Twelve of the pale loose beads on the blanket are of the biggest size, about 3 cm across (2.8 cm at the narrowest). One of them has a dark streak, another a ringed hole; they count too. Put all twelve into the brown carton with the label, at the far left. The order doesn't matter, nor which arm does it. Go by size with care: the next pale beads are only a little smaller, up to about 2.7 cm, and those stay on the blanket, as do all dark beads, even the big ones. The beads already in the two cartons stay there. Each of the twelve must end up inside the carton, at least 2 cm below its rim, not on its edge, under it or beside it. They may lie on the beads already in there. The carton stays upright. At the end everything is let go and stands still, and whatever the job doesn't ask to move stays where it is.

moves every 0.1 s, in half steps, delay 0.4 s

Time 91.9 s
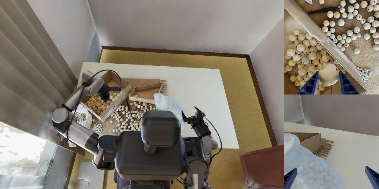C562 R590771366473529592596498529101e581755241 L441763382516598507518504402028e402698322

L461616562503466489500e514580513
L443648550501460489500e516594504
L428666525496458493500e519598495
L424664495493460498500e520592489
L436640476494468500500e516574483
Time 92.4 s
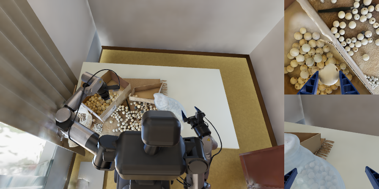C562 R590771366473529592596498529101e581755241 L437777393520597513533506406028e403707324

L458592474494480500500e510546485
L482538486498492501500e505518495
L498506501
hold
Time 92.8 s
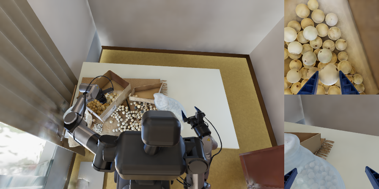C562 R590771366473529592596498529101e581755241 L422809395518597516557503418028e407722323

hold
hold
L498492501500500500514
L498486501500500500509
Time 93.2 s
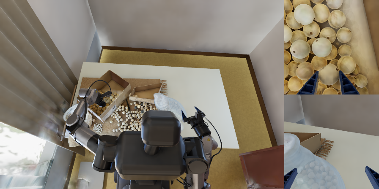C562 R590771366473529592596498529101e581755241 L420814393518597516560502420028e407727321

L500488500
L501494502
hold
hold
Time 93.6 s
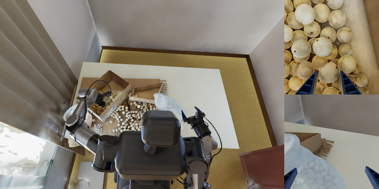C562 R590771366473529592596498529101e581755241 L420812393518597516560502420038e407726321

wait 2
L507488504e499494502
L524454512502506499500e493478506
L544412517506514500500e485454506
L559382511507518504500e481436505
L562372492504522507500e480426501
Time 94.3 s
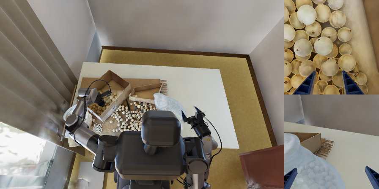C562 R590771366473529592596498529101e581755241 L420811393518597516560502420037e406724322

L560376470503524510500e481422497
L547392452501520512500e480424489
L534414441500516515500e484432486
L521440445497512513500e488448487
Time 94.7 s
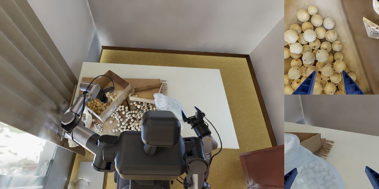C562 R590771366473529592596498529101e581755241 L432789394518597516550505414037e403714322

L511466464498508509500e494468491
L502488485e497488495
L499500496
hold
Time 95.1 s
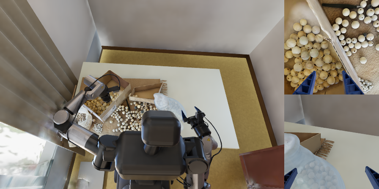C562 R590771366473529592596498529101e581755241 L439770384511598514539509408037e400701320

hold
hold
L508520492497502503500e503510505
L536570472491508506500e516534523
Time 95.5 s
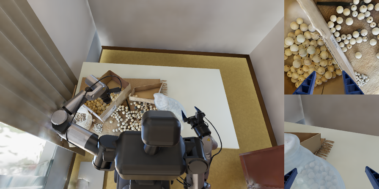C562 R590771366473529592596498529101e581755241 L440769382510599514538509408037e400700320

L573628441484518510500e534564541
L608664409481528513500e551586553
L635666384483536513500e568598554
L647648366487540507500e579598547
L640616364492540502500e579586533
L615580379495534497500e567568520
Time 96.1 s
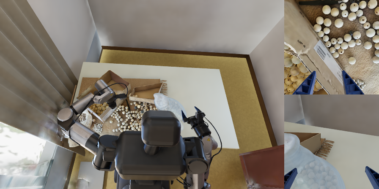C562 R590771366473529592596498529101e581755241 L453791372503600506528505404037e407710326

L572544419497522497500e542540510
L528516466499510498500e515516502
L506502492
hold
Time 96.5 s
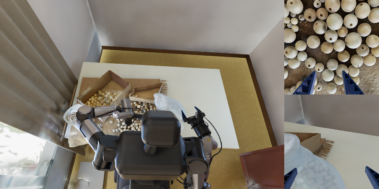C562 R590771366473529592596498529101e581755241 L480816347500600500502500400037e419726334

hold
hold
L499508498
L499514498
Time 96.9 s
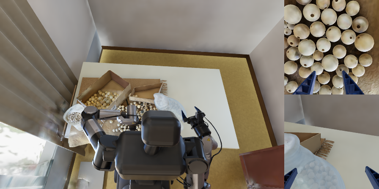C562 R590771366473529592596498529101e581755241 L484818343501600500497500400037e424730335

L499516498498502501500e506484513
L500514500e508478516
L497510505
L498510501
L500510500500502500500
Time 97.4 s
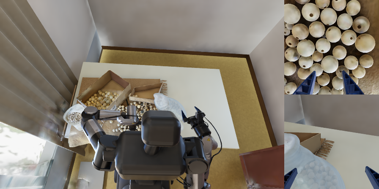C562 R590771366473529592596498529101e581755241 L484819342501600499497499400037e424730335

L502510499e507486511
L502510499e507482513
L499508502
L500508500
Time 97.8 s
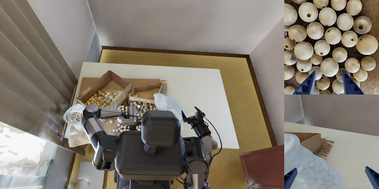C562 R590771366473529592596498529101e581755241 L484822343501600499496499400037e425728337

L502508499499502498500
L502508499
L498510499e506492507
L498510501e506490509
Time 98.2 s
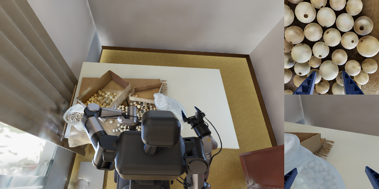C562 R590771366473529592596498529101e581755241 L484823343501600499496499400037e426727338

L499508502
L500508500500502500500
L502506499
hold
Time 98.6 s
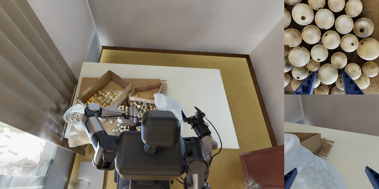C562 R590771366473529592596498529101e581755241 L484825342502600499495499400037e426726338

hold
hold
hold
L500500500500500500485
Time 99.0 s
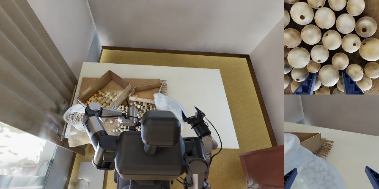C562 R590771366473529592596498529101e581755241 L484826342502600499494499400037e427726339

L500500500500500500485
L500500500500500500492
L500500500500500500495
L500500500500500500495
L500500500500500500495
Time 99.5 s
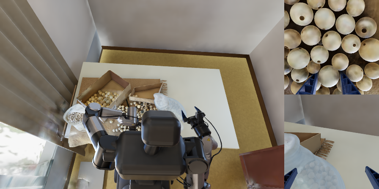C562 R590771366473529592596498529101e581755241 L484826342502600499494499400028e427726339

L500488500500500500505
L500476500
L499468502
L501468504
L501482504
L501492504
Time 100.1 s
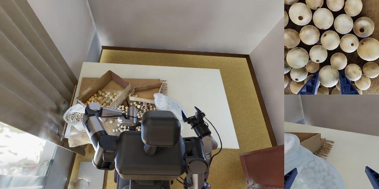C562 R590771366473529592596498529101e581755241 L484824342502600498494498400028e427725339

hold
hold
hold
hold
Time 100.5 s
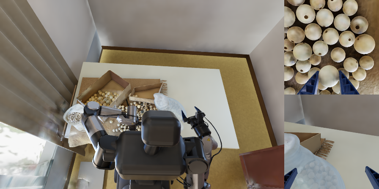C562 R590771366473529592596498529101e581755241 L484821342502600499494499400028e426723339

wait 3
L486492516501494504500e494492500
L447468557503480510500e474472495
L399430605506462513500e448444485
L364390629507448513500e429422473
L355356625508444506500e425410460
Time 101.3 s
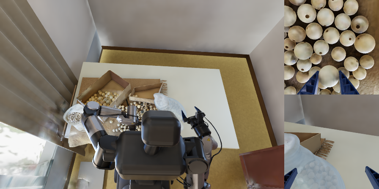C562 R590771366473529592596498529101e581755241 L483820343501600498495499400028e424720339

L362336605508446498500e430408448
L384336578508452492500e442416445
L416358549510464489500e458434451
L451408527508478492500e475460467
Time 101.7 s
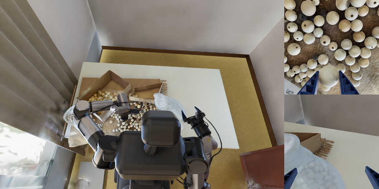C562 R590771366473529592596498529101e581755241 L458799365493600500528502404028e414709334

L482464511503492497500e493484487
L496494501
hold
hold
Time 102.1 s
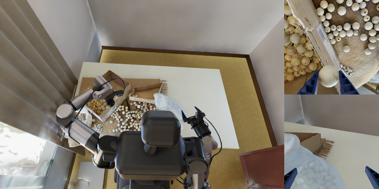C562 R590771366473529592596498529101e581755241 L440771376499600504553504415028e404695325

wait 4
L495510512502496499500e501506504
L482536540508484498500e504520507
L461572572514468498500e507538513
L432604586519458501500e510554514
L405626585520456505500e511566511
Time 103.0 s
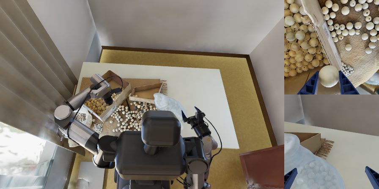C562 R590771366473529592596498529101e581755241 L439770377499600504554504416028e404695325

L381636567519456509500e512572507
L369634543518462514500e513572501
L375618521517470516500e512564497
L399592502512478515500e509550496
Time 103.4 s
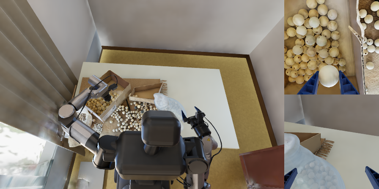C562 R590771366473529592596498529101e581755241 L426789395495598518574516435028e405704326

L438556494504488509500e507532496
L476524494e504514499
L496504501
hold
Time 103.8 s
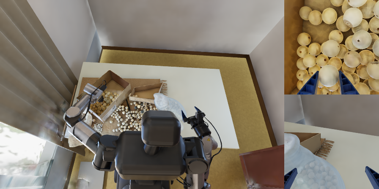C562 R590771366473529592596498529101e581755241 L401812402479594528584532456028e407715327

hold
hold
L501494502502500499514
L501486502502500499509
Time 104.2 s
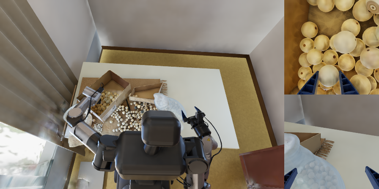C562 R590771366473529592596498529101e581755241 L398815401477593528584533458028e408718326

L501490502
L501496502
hold
hold
L511492503500502500500e501496502
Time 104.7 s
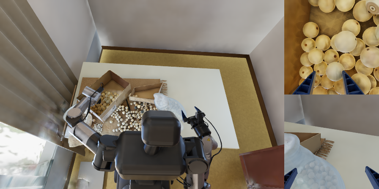C562 R590771366473529592596498529101e581755241 L398814401478593528584533458037e407717326

L542470512501508496500e499486502
L578442523501518489500e495472503
L610414525500528485500e493458504
L629392518502534485500e492450502
L637376503503540487500e489444499
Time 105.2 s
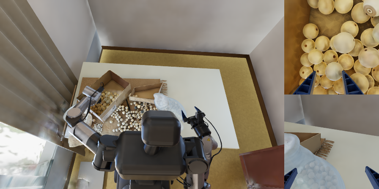C562 R590771366473529592596498529101e581755241 L400812402479593528584532457037e407716326

L634372483502544491500e491442496
L622378468503546495500e492444494
L602390455502544499500e491450490
L578410450501538502500e493458489
